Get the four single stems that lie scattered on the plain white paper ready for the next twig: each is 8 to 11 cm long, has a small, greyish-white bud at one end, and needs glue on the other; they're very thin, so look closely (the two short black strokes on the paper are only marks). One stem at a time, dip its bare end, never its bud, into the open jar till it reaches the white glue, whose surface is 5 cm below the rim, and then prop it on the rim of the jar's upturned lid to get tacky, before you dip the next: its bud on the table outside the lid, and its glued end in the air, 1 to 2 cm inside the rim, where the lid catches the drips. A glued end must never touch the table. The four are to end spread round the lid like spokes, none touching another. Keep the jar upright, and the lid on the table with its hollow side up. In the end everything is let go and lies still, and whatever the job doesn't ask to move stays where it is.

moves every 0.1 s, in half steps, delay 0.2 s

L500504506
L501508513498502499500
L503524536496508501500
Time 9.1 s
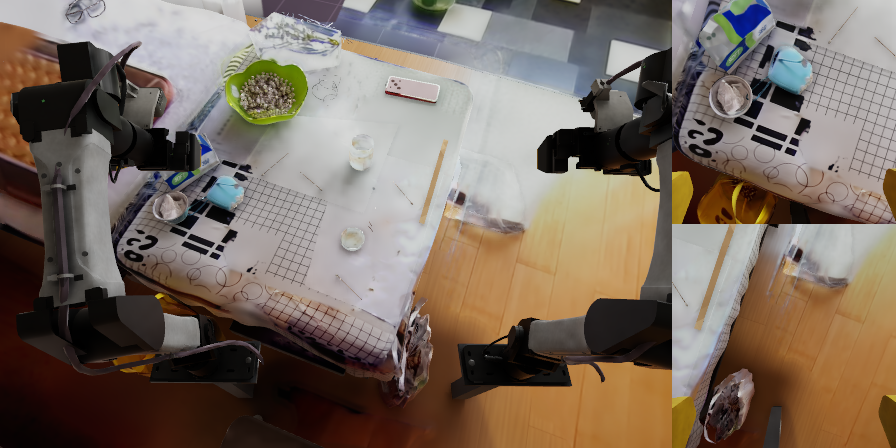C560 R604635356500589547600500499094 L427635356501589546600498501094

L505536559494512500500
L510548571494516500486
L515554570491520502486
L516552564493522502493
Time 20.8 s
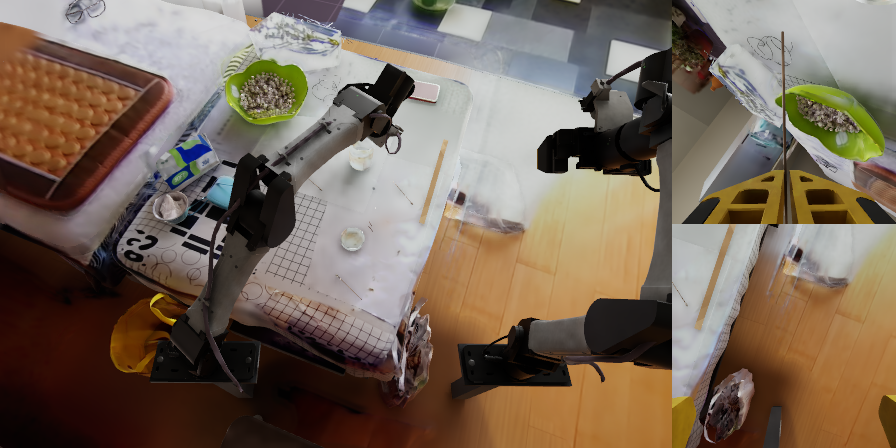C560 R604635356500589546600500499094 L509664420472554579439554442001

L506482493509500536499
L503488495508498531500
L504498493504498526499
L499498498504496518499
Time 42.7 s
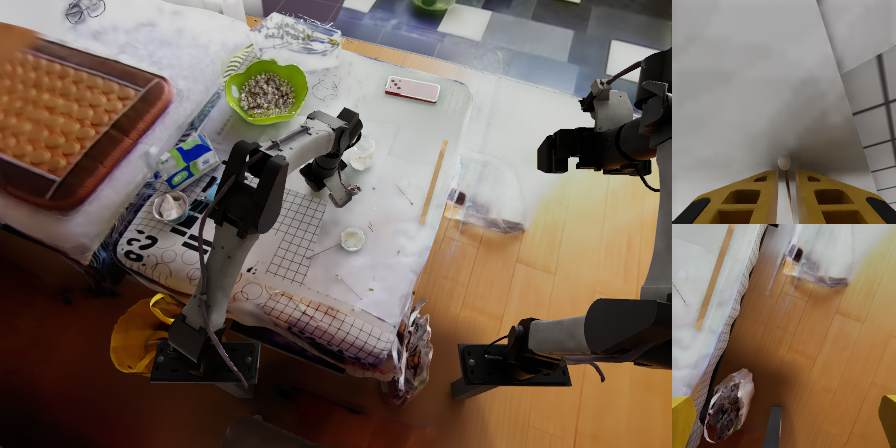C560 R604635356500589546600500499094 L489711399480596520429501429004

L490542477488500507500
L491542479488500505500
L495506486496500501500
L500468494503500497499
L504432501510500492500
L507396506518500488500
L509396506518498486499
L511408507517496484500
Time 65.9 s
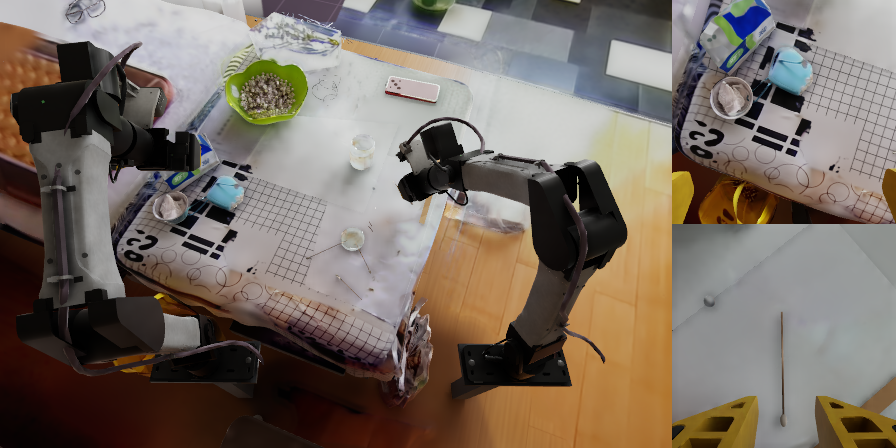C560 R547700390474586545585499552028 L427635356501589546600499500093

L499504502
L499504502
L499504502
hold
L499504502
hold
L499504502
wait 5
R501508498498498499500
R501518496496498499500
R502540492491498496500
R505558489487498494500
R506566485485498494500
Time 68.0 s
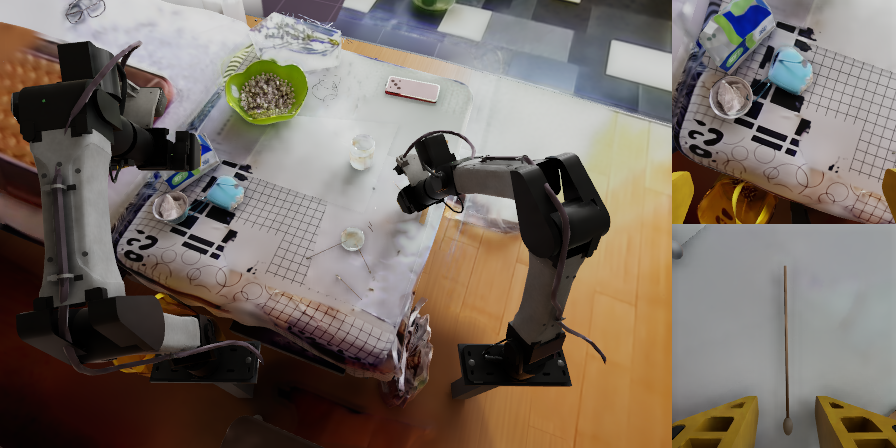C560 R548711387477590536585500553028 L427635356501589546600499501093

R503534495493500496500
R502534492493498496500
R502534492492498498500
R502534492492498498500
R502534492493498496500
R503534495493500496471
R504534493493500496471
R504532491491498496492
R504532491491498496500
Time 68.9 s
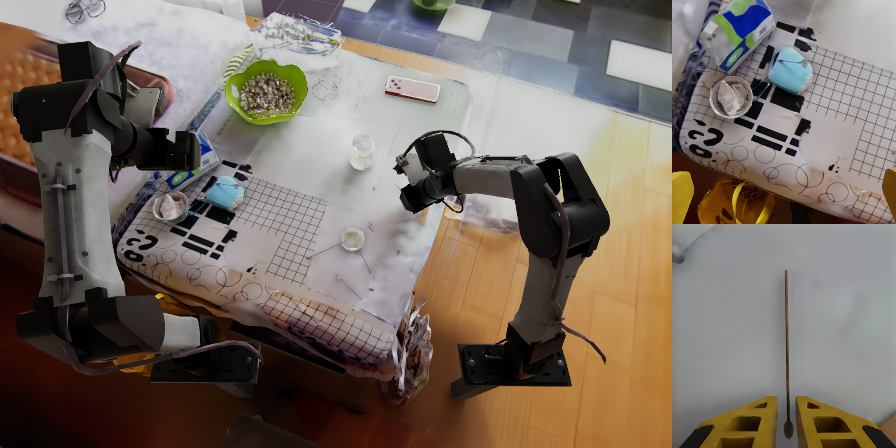C560 R548711387477590536585501553002 L427635356501589546600499501093

R504530491491500496500
R504530491491500496500
R500496500500500500498
R497462510509498504498
R493428517517500507498
R492396523525500509498
R491398527527498507498
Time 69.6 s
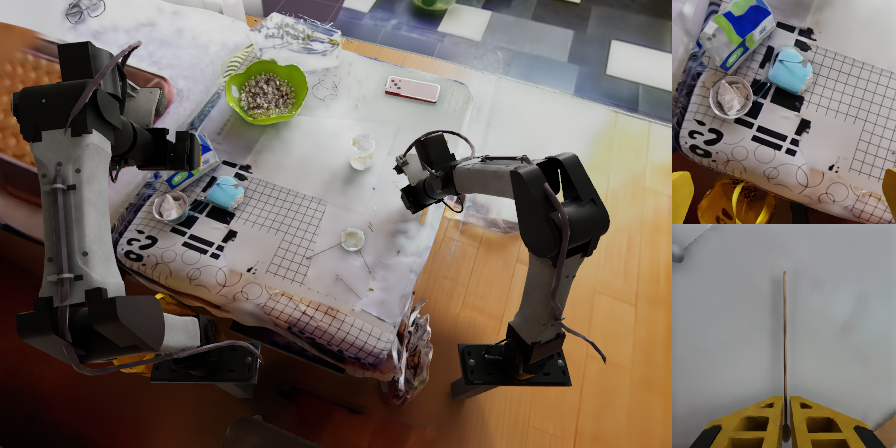C560 R548711387477590536585501553002 L427635356501589546600499501093

R491418527524496504498
R490434530522490494498
R485432540524484486498
R479408555533476478498
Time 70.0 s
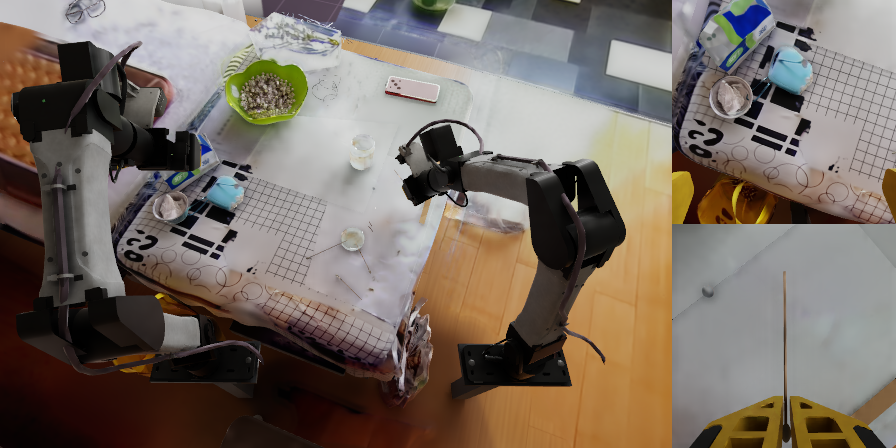C560 R547702389475587543584498554002 L427635356501589546600498501093

R475390570540472473498
R477386571542470468498
R479386565543470464498
R480388559541472461498
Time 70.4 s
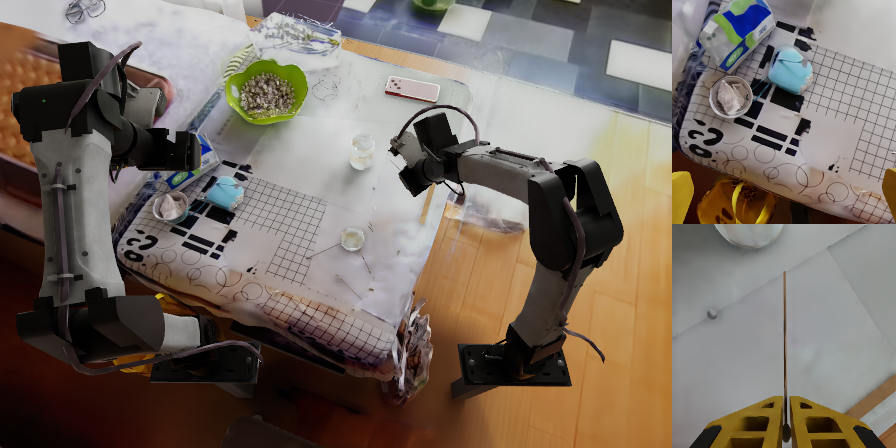C560 R545694394479585549577484562002 L427635356501589546600498501093

R483390556537472460498
R484394552536474458498
R484402552535474455498
R483426547527474451498
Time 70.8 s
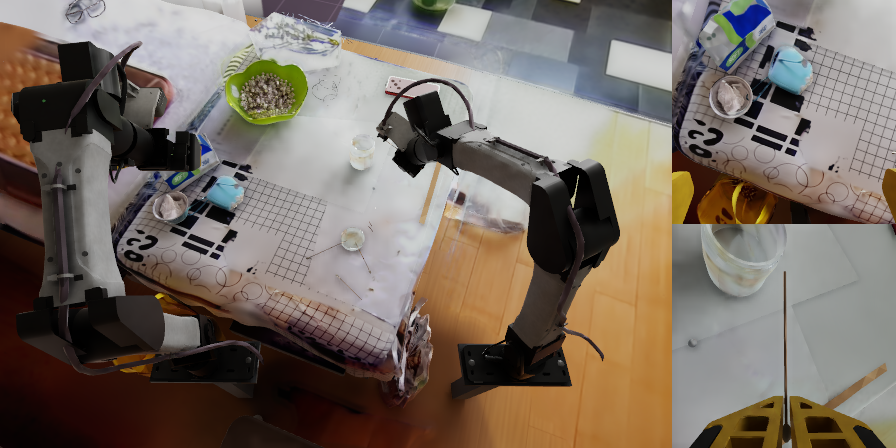C560 R541678402486578561559457568002 L427635356501589546600498501093

R484444543522476450498
R485456542520476449498
R483460541518476449498
R482460539516478448498
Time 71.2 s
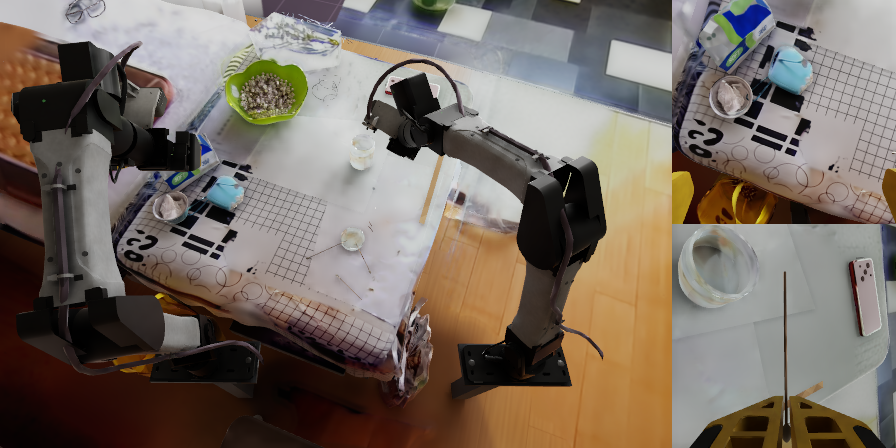C560 R538671407494575566540441570002 L427635356501589546600498501093

R482458539516478448498
R483458535516478448498
R483458533514478448498
R482458530512478447498
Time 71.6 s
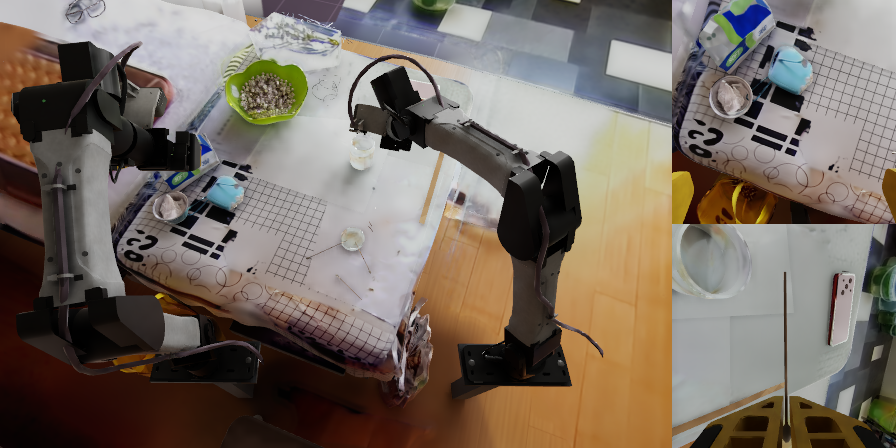C560 R534669411505572569510431571002 L427635356501589546600498501093

R482458530512478447498
R481460526512480447498
R482462522510480447498
R480464520510482447498
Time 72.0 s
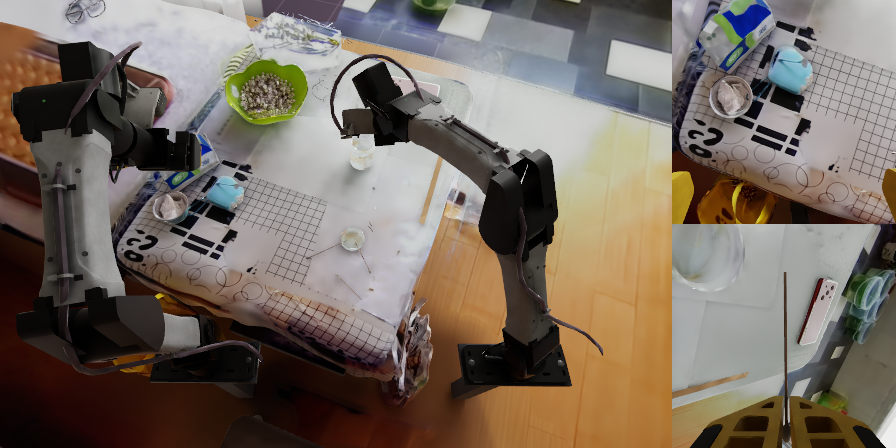C560 R531668414513569571486430570002 L427635356501589546600498501093

R480466520508482446498
R483468518506482446498
R483468516507482444498
R482468512507484444498
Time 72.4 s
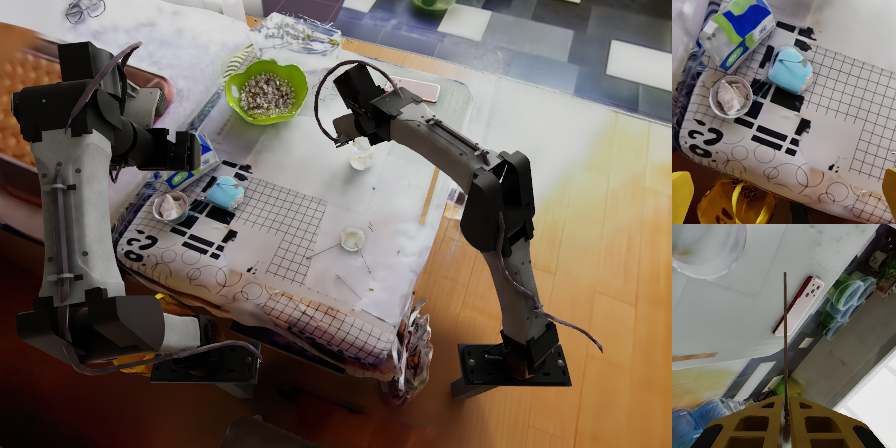C560 R527666416522564574460437567002 L427635356501589546600498501093

R481470509505484443498
R481470508502486445498
R482472506502486445498
R484482506503488449498
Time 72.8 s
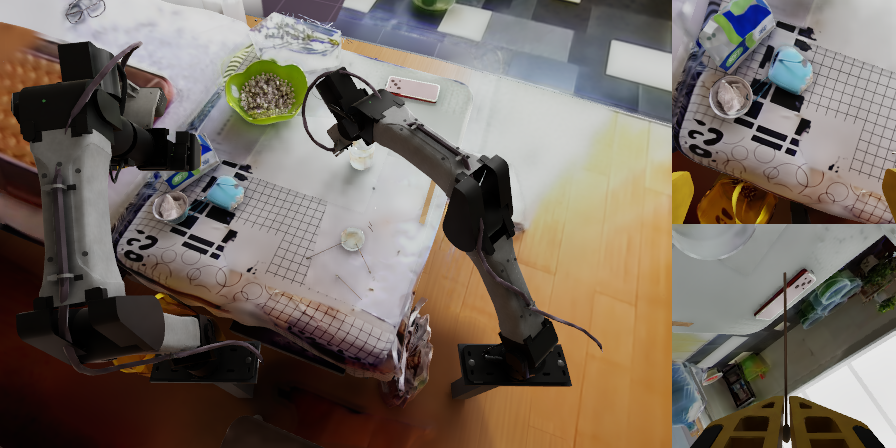C560 R523666417531557576438452562002 L427635356501589546600498501093

R486492505500490452498
R493490504500494467498
R497494505502498478498
R500492506504500486499
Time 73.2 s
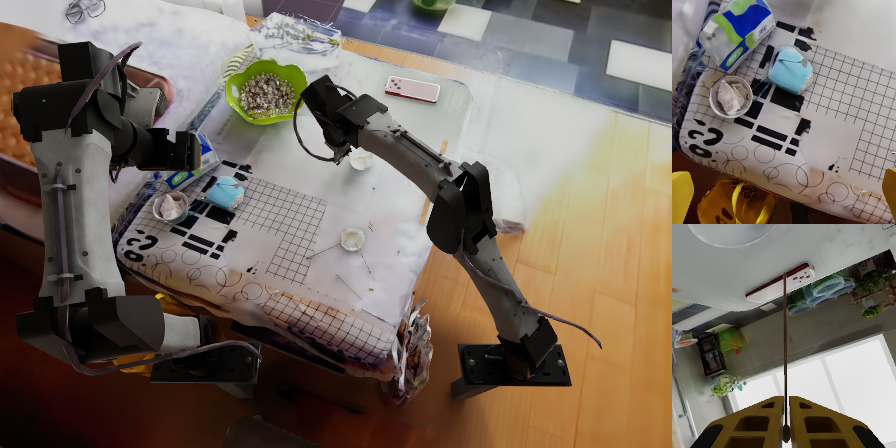C560 R520667417538551577423471557002 L427635356501589546600498501093

R498492506504500491499
R497496505504500491499
R497498505504500493499
R497502505504500493499
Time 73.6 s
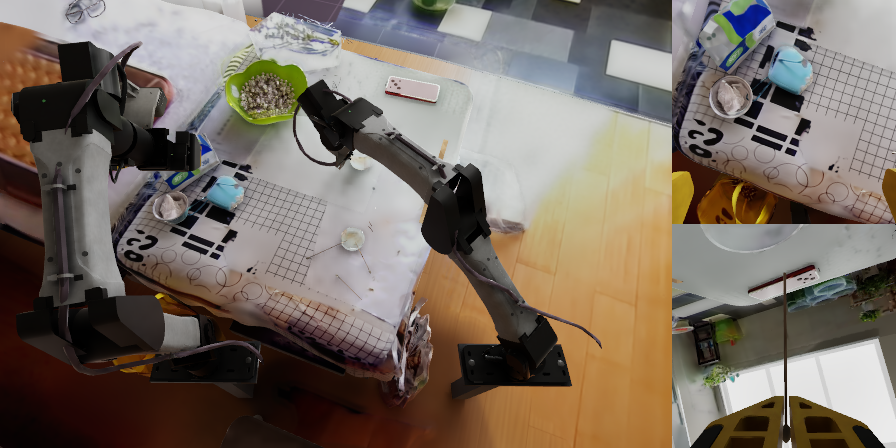C560 R520669417541550577421477557002 L427635356501589546600498501093

R495502505503500495498
R495500503503500495499
R495500503
R497496503
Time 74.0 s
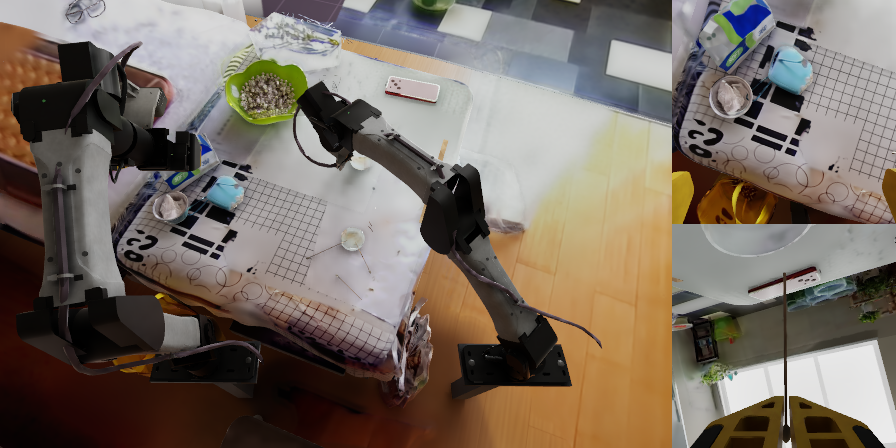C560 R520670417541550576420479556001 L427635356501589546600498501093

R497494503505502497499
R497494503505502497499
R497492503507502498499
R498488501
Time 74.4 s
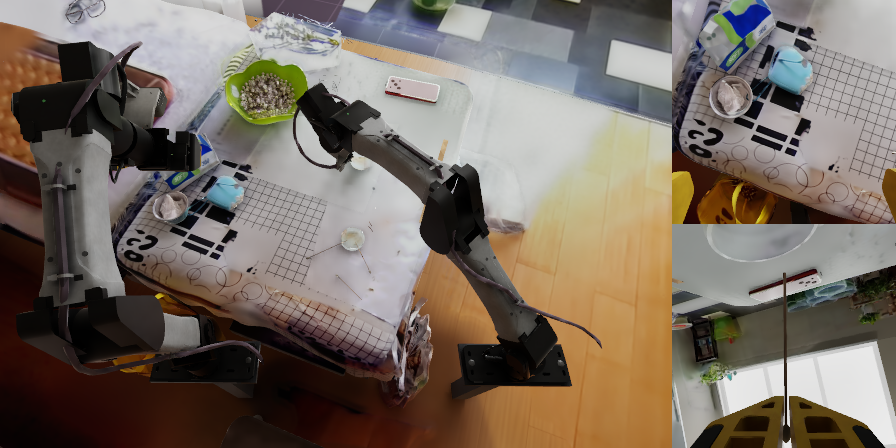C560 R520671417541550576420480556001 L427635356501589546600498501093

R499486502
R499490502
R499492502
R499492502
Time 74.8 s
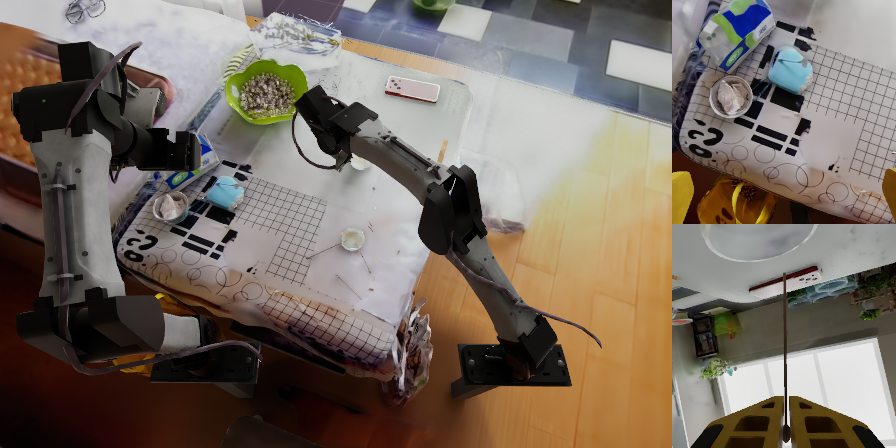C560 R520671417543548577420481557001 L427635356501589546600498501093

R499494502
R500494500
R500496500
R500496500
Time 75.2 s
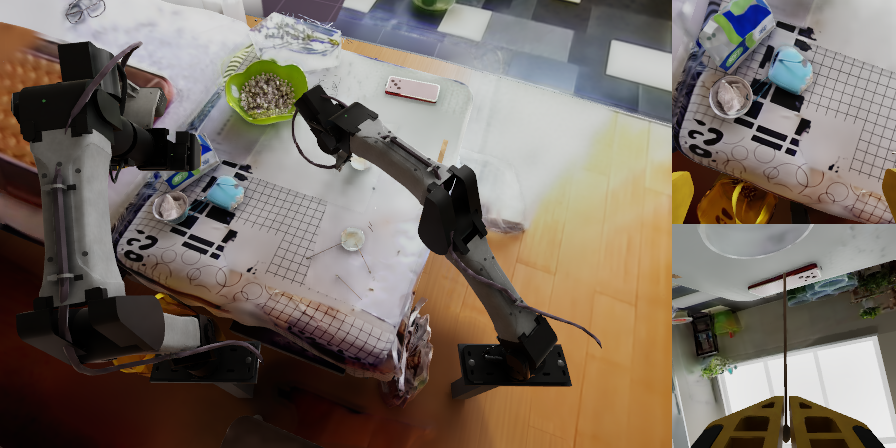C560 R520671418543547577420480557001 L427635356501589546600498501093

R500496500
R500496500
R500496500
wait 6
R500506500
R500512500499500498499
R500540500494500492499
R500566500491500487499
R500564500491500487499
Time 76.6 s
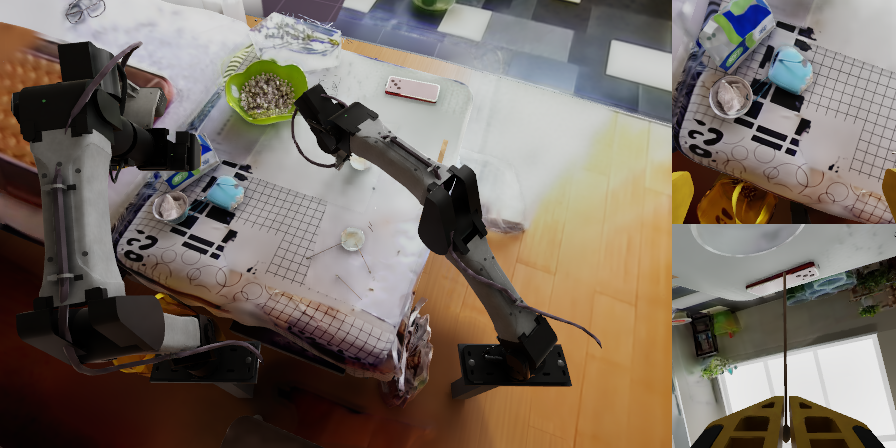C560 R519670418542547578420479556001 L427635356501589546600498501093

R502582499488500484499
R503590497486500484499
R505592497486500484499
R505588495486502484499
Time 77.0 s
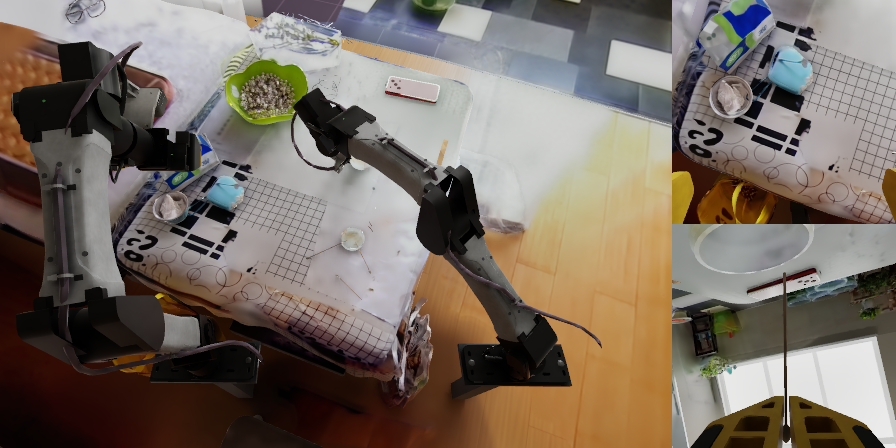C560 R519674418543547577420481556001 L427635356501589546600498501093

R506582493486502484499
R506570493489502487499
R503552497494500492499
R503540497496500493499
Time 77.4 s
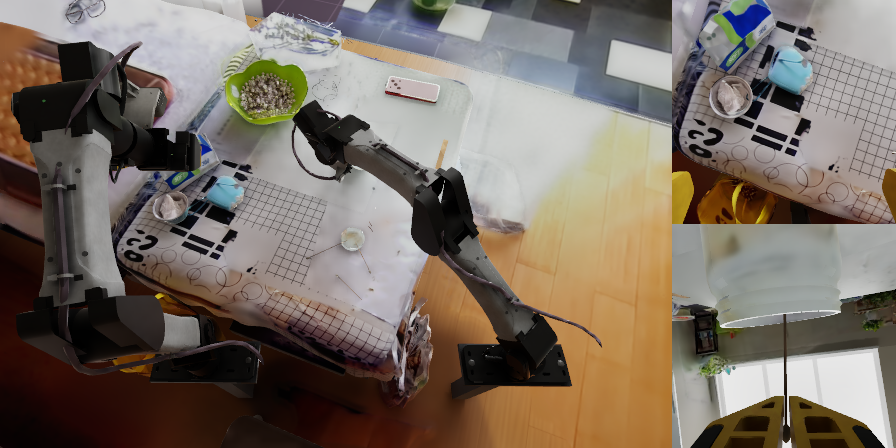C560 R519683418546549574419489557001 L427635356501589546600498501093

R506546493492500492499
R508546492490500489499
R508550492490500489499
R508554492490500489499
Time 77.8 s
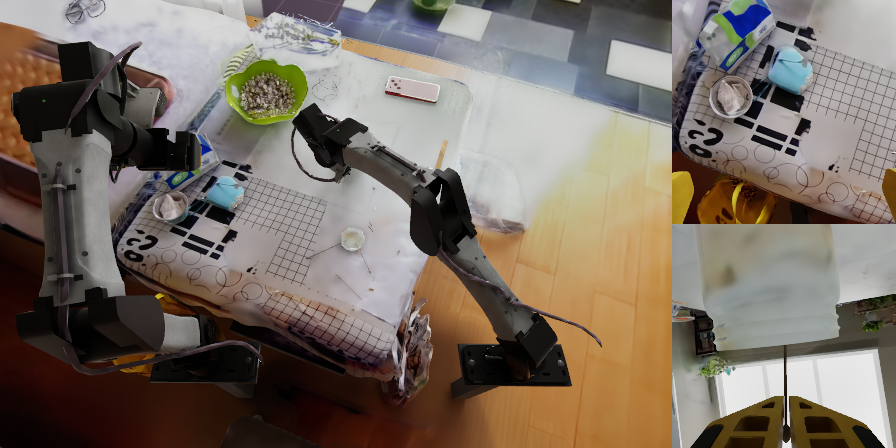C560 R519685419545549575419488557001 L427635356501589546600498501093

R508554492490502489499
R508552492490502489499
R506546493492500490499
R505536495494500492499
R505530495495502495499
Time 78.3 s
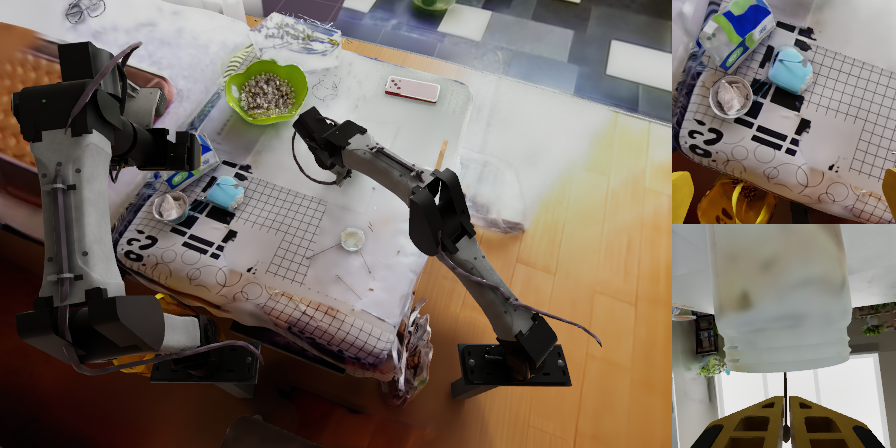C560 R519688418547549573419492557001 L427635356501589546600498501093

R506532493494500492499
R505530495495500495499
R503524495497500495499
R505522497495500497499
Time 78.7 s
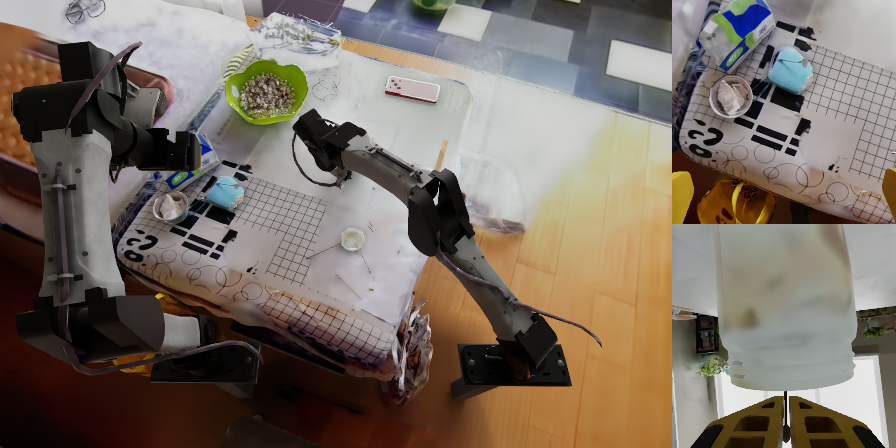C560 R519689418547548574419492558001 L427635356501589546600498501093

R505522497492500500499
R503522497492500500499
R499520498494498500499
R496520499494498500499
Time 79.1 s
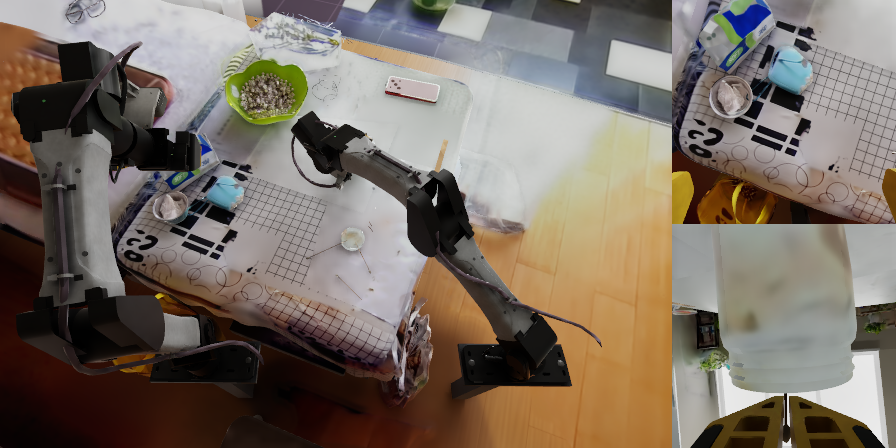C560 R519689418548547574419492558001 L427635356501589546600498501093

R499520498494498500499
R498518499
R498472499502498507499
R496430501509498513499
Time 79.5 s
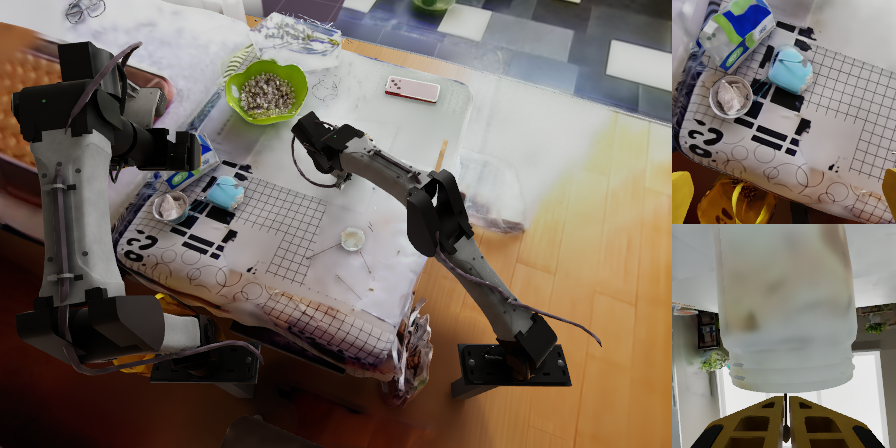C560 R519689418548547574419493558001 L427635356501589546600498501093

R499388498514498516499
R501348496519498522499
R501350498521498522499
R504360501524502519499
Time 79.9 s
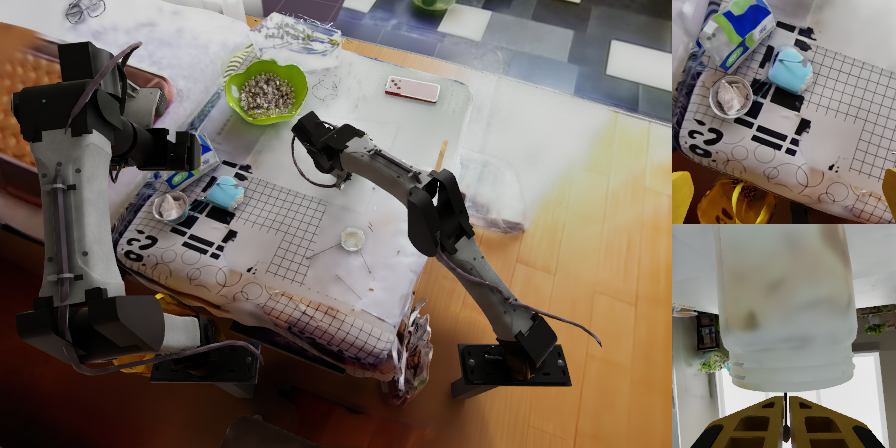C560 R519688417547549573418492557001 L427635356501589546600498501093

R506380502521502514499
R508398502520504511499
R508402502520504509499
R508400502520504509499
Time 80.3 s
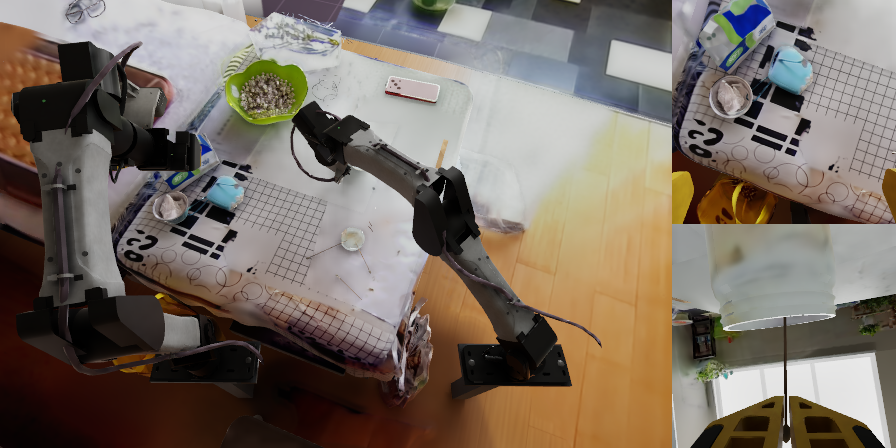C560 R518682417543551574418488556001 L427635356501589546600498501093

R508402502520504509499
R508412502519504507499
R508438502513504507499
R506470502504502507499
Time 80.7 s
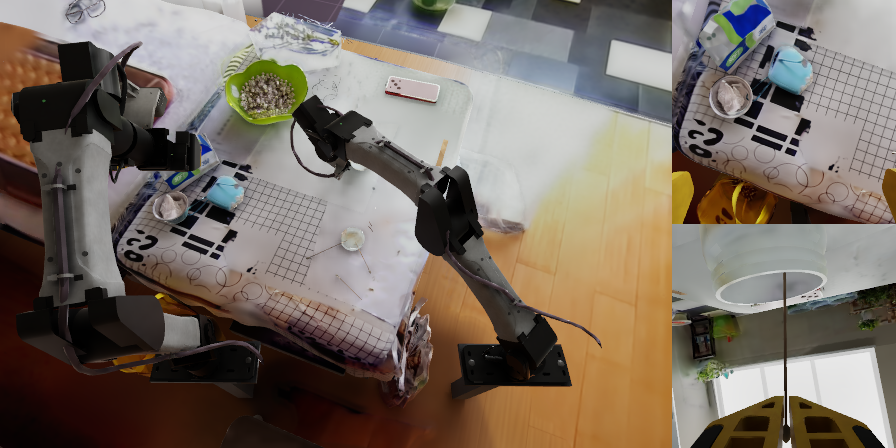C560 R518676417542549576419484556001 L427635356501589546600498501093

R506494500494498515499
R511502497488494522499
R517502492481492534499
R520504489476490543499
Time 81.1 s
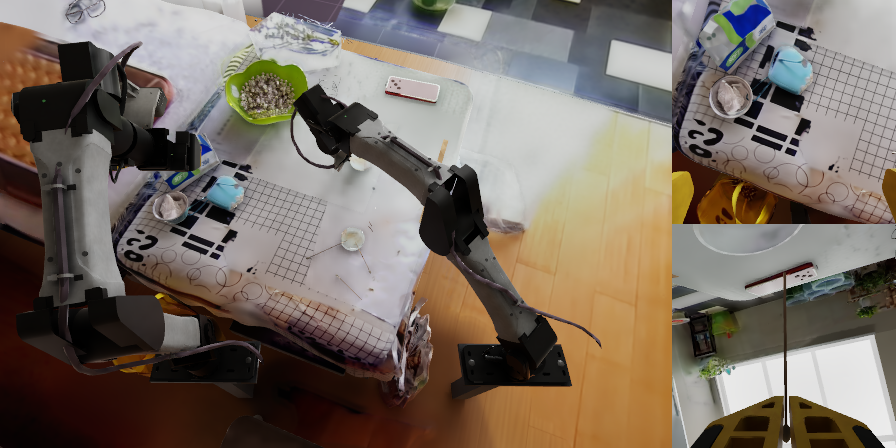C560 R519669417541548578419479555001 L427635356501589546600498501093

R515514481471490548499
R507524475468488551499
R499540467464486550499
R494554459460486549499
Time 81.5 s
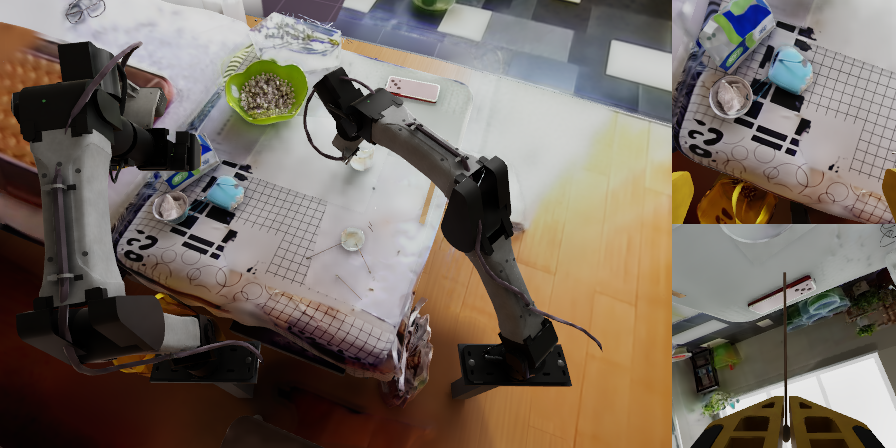C560 R524665415526562574423467555001 L427635356501589546600498501093

R491566456458488549499
R490572452456490548499
R488572445454490548499
R487568441454492548499
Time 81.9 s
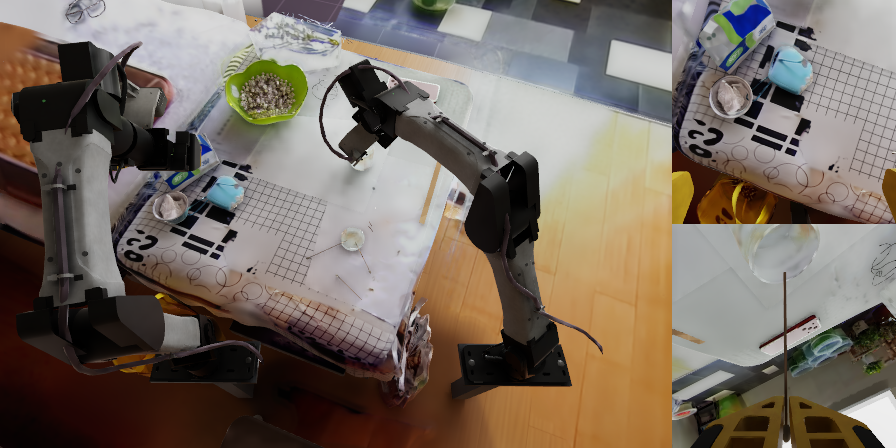C560 R526668410511576564428462557001 L427635356501589546600498501093

R484560436454494550499
R485554432454494550499
R484554428452496549499
R483554425452498549499
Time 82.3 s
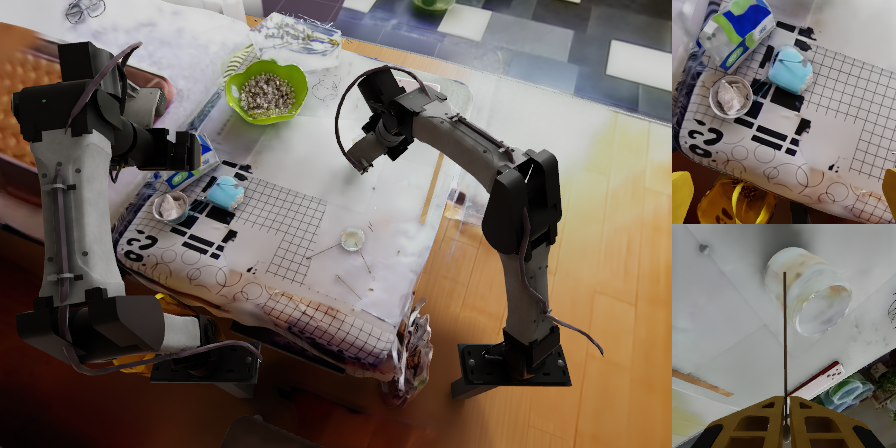C560 R528676402494587548434460564001 L427635356501589546600498501093

R481562423448500546499
R484568421447500544499
R484574419444502541499
R486574420444504539499
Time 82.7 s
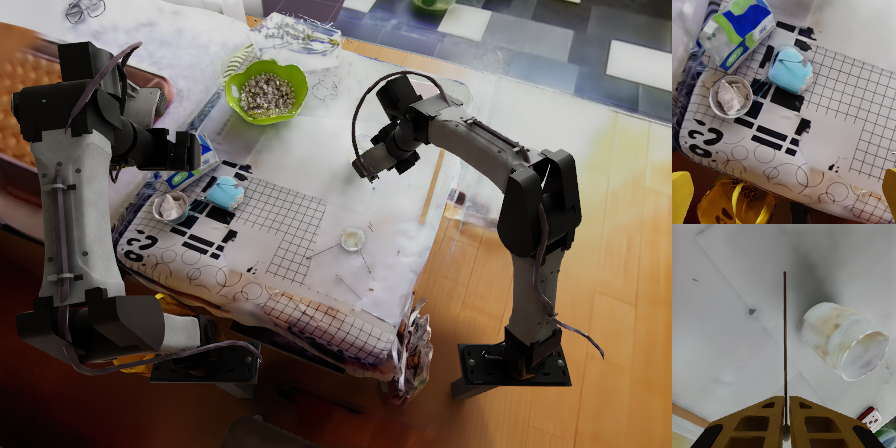C560 R528684391475593528443463573001 L427635356501589546600498501093

R487566418444506539499
R487562418442508539499
R487554418443508537499
R486548426447510536499
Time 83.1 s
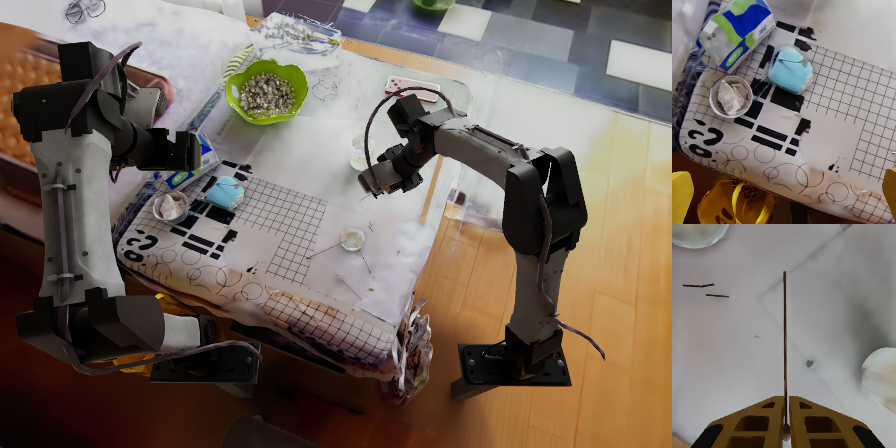C560 R529694381463593507449474582001 L427635356501589546600498501093

R487540439457508528499
R487540449461506523499
R488540458464506517499
R492546459465506514499
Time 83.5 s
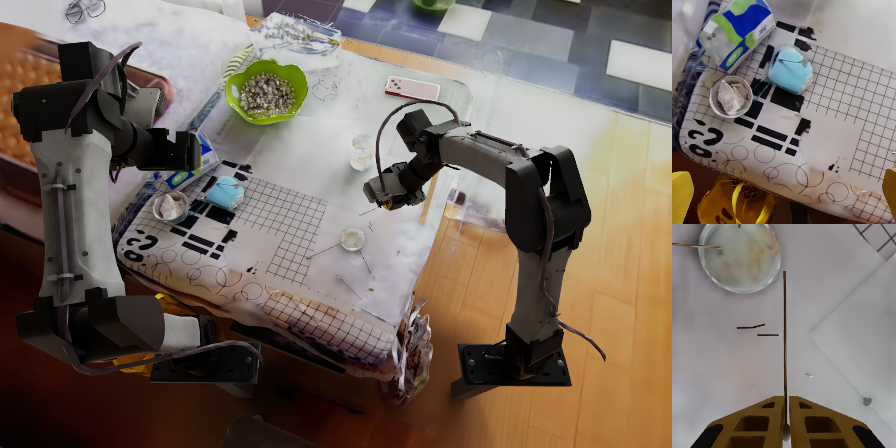C560 R529698374454589494454482587001 L427635356501589546600498501093

R496550462466506510499
R497554464469504508499
R499556467469504506499
R500558467470504504499
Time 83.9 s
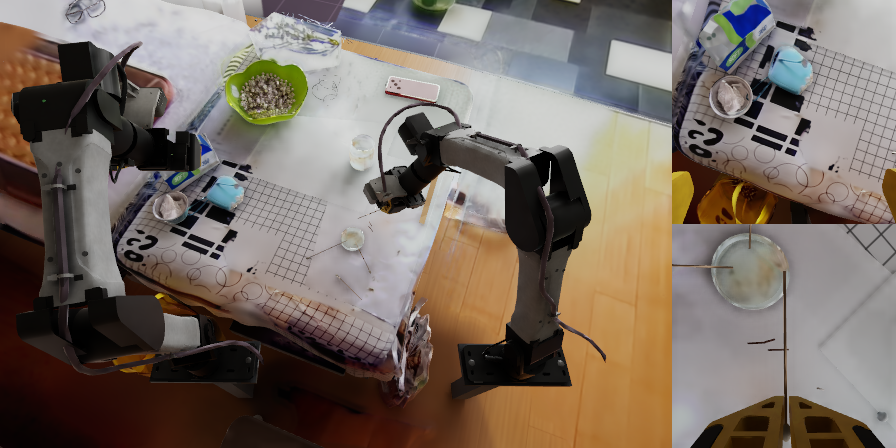C560 R528698372450586490456485588001 L427635356501589546600498501093

R500558469472504505499
R500554469472504505499
R499550471474504505499
R499548471474504504499
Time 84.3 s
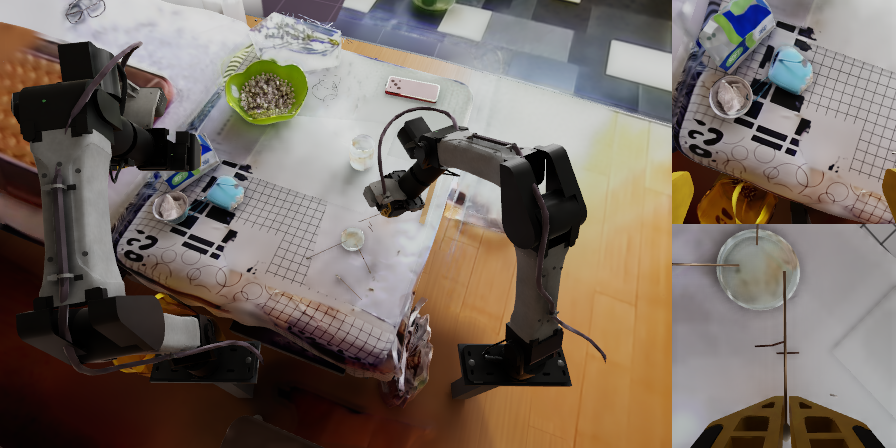C560 R529702371450586487456488589001 L427635356501589546600498501093

R499544473476504504499
R499542473476504504499
R499540473476504504499
R499540473476504504499
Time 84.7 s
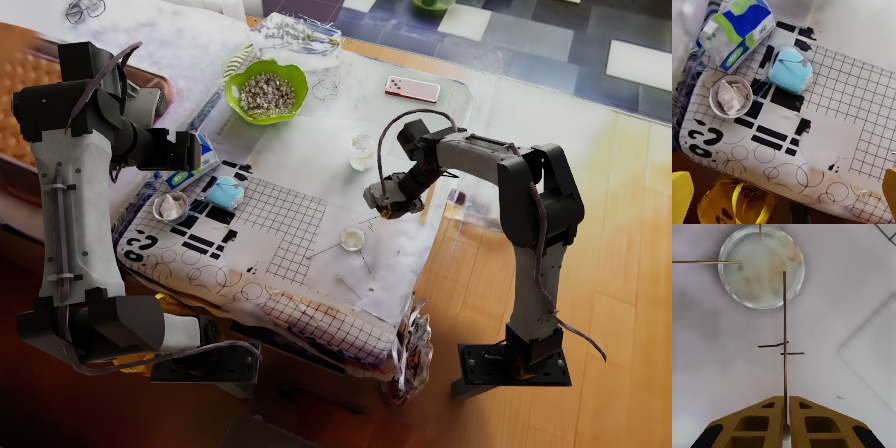C560 R529703371451586486456489589001 L427635356501589546600498501093

R499540473476504504499
R498534477480504505499
R498518485486502505499
R498504493495502505499
hold
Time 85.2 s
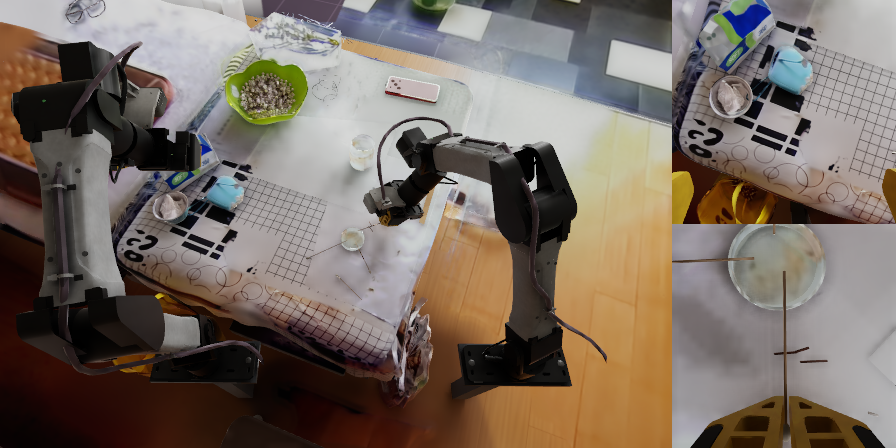C560 R529708368450584480457497590001 L427635356501589546600498501093

hold
hold
hold
hold
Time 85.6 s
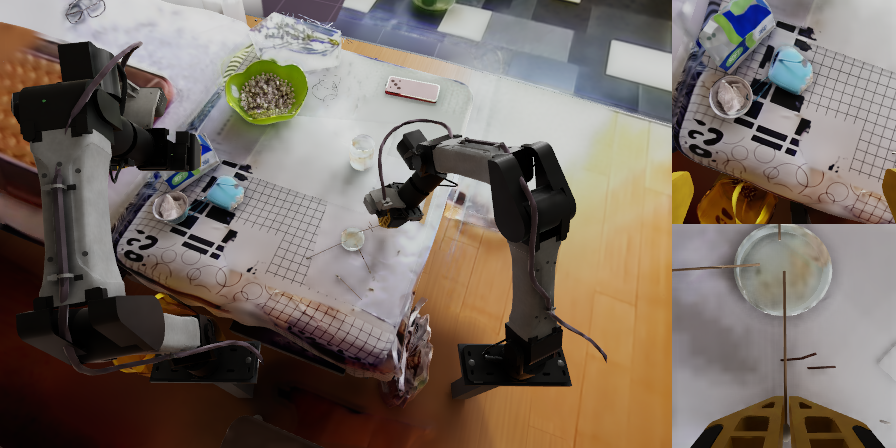C560 R529708367448583478458498591001 L427635356501589546600498501093

R503504503503498497499
R507510504504498493499
R510522503500498492499
R511532499496498491499
R509530498496498491499
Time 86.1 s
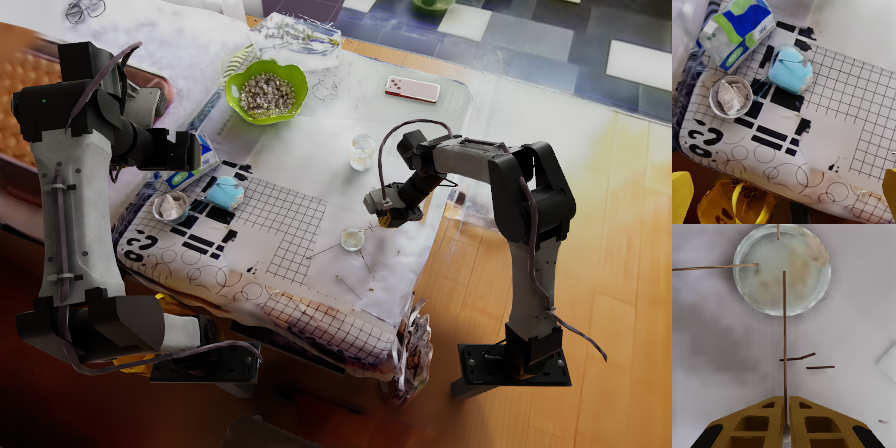C560 R529708367448583478458498591001 L427635356501589546600498501093

R508520500500498494499
R505510503502498494499
R505510503502498494499
R505510503502498494499 L505504503499498496500
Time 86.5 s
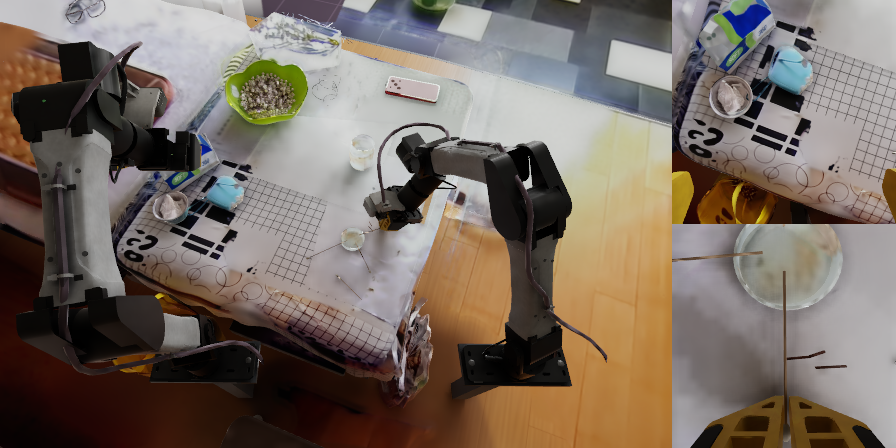C560 R529711366449583476458501591001 L427635356501589546600498501093

R505510503502498494499 L513506507500498494500
R505510503502498494519 L535520517497494487500
R505510503502498494519 L558532530495490478500
R505508505503498495513 L548526523495490480500
R501486511509500498500 L553530520494486478491
R498464516514500502500 L565530521494486476491
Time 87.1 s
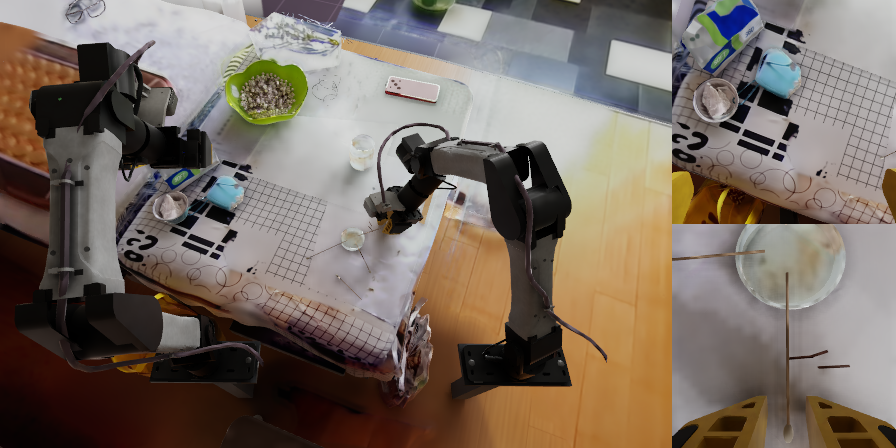C560 R529711366450583476458501591019 L431638359505589545600494502093

R496444522520500503500 L579538523493484471495
R493424525525500507500 L582542520487482470490
R491406527528500510500 L581544513485480469490
R485390525529500514500 L584546512485480469495
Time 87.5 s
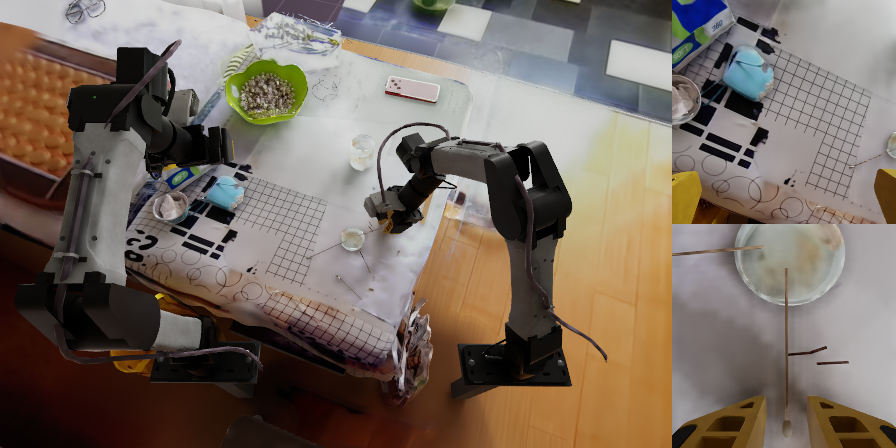C560 R530710367451584477458500591020 L441644363511590543598484507083

R484406521525500515500 L559532505488484476500
R488426515517502513500 L558534501485484479491
R493442513512502509500 L564538500485486479491
R497446512510504509500 L579548500481486478495
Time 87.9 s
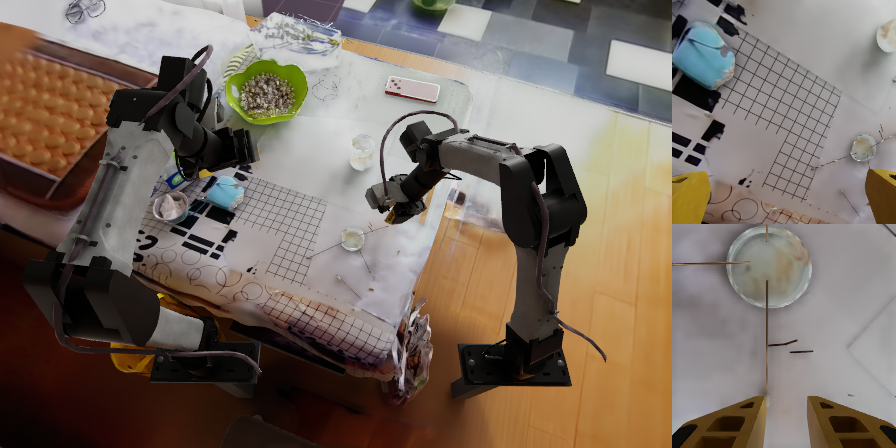C560 R530702369450585485458491590020 L452650365519590538595473516074

R494444513510504509500 L556538498484488483500
R504432518510512509500 L557538494484486483490
R512420524511520507500 L563540490484484483491
R521408530511526507500 L576550485478484482495
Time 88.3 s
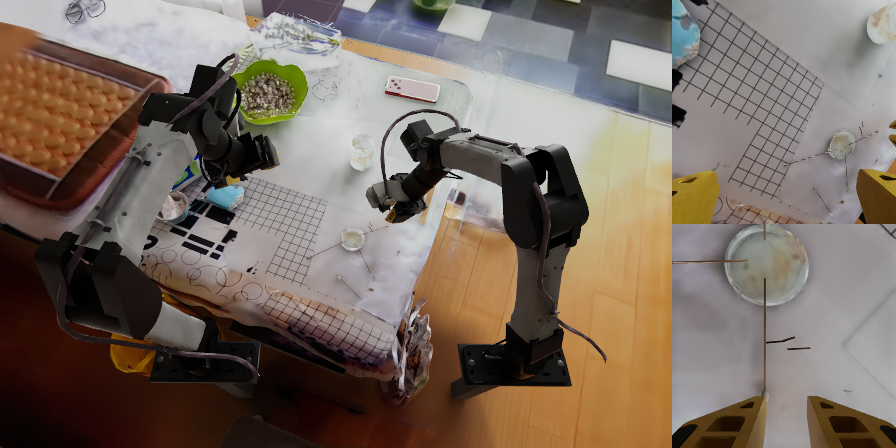C560 R530702370450586486459491591020 L462656365524591533592468523065

R513418522511520507500 L555540488481488487500
R517414523509524506500 L552540485481486487491
R525410523507528506500 L559540480481486487491
R534398530509534504500 L571550473477486486495
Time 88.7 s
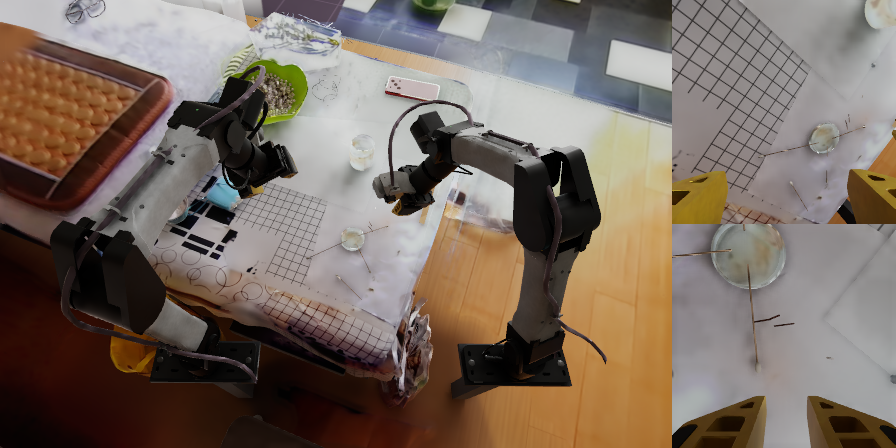C560 R534697373450586492468490594020 L472663364528592527588465531056

R521408528511526507500 L553540479480488489500
R521408522511528507500 L550542474480486491491
R528410518509530506500 L555544471479484492491
R539402517509536504500 L566554462475484491495
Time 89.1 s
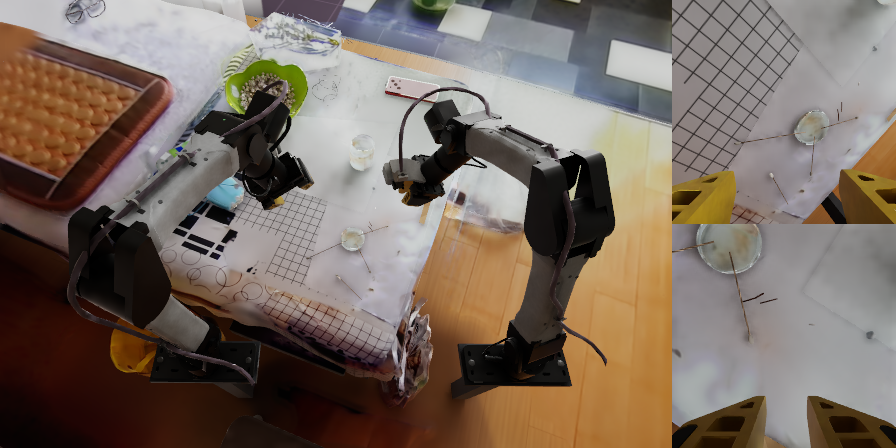C560 R540690376451587498481491598020 L480669361531593521585463538048

R526410517511528507500 L545542471479486494500
R525410515511528507500 L542542468479486494490
R528412510509530506500 L547546465478486496491
R539406510509536504500 L556558453474486497495
